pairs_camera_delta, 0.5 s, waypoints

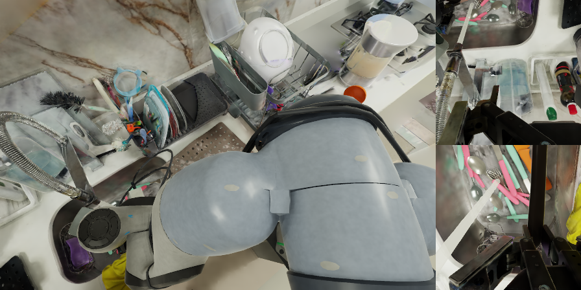R -319 279 668, -31 38 87, 47 86 -20, 18. L -450 237 352, -29 4 96, -83 49 -28, 88. Camera 1014, 0 -44 -90

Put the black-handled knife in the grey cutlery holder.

R: position x=+108 y=-175 z=-88 rotation rx=-5.9 ry=+9.0 rz=+13.5 grip=-18 | L: grip=+1
